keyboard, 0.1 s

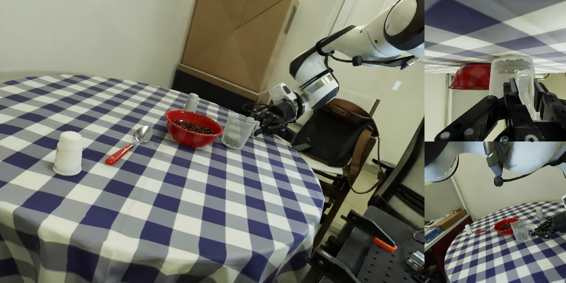R 204 258 805, -65 42 -63, 69 0 -72, 21. Camera 306, 11 37 92, 96 -29 0

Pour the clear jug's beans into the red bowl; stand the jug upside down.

> r2 x21
